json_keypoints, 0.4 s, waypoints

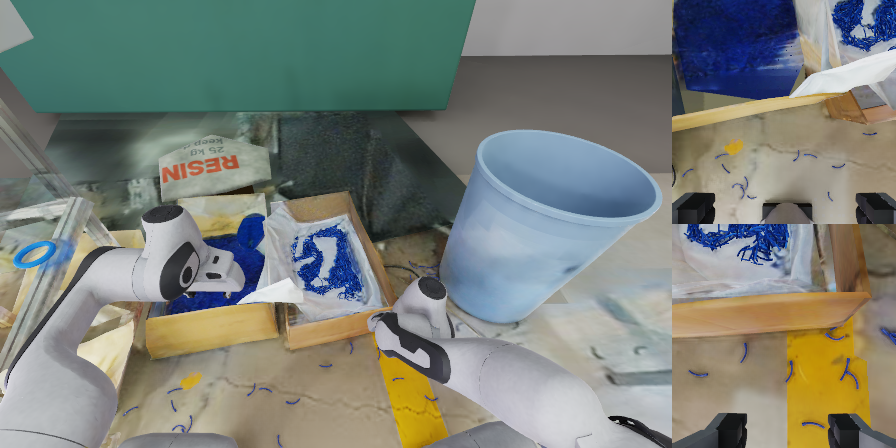R 342 -207 231, 10 17 -98, 16 -97 -15, 44. L 332 305 457, -1 2 -100, 0 -100 -2, 78. Camera -59 -25 1099, 71 0 -71, -1 -100 -1
{"right": {"points": [329.4, -227.8, 348.6, 336.6, -176.1, 235.9, 347.2, -238.7, 226.1]}, "left": {"points": [332.5, 302.6, 576.8, 331.4, 255.8, 456.0, 331.8, 353.8, 457.8]}}

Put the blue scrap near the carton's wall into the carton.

{"right": {"points": [310.4, -149.2, 251.1, 322.3, -106.7, 136.8, 332.8, -154.6, 130.8]}, "left": {"points": [334.4, 302.5, 650.1, 332.1, 255.5, 529.4, 332.6, 353.5, 530.9]}}
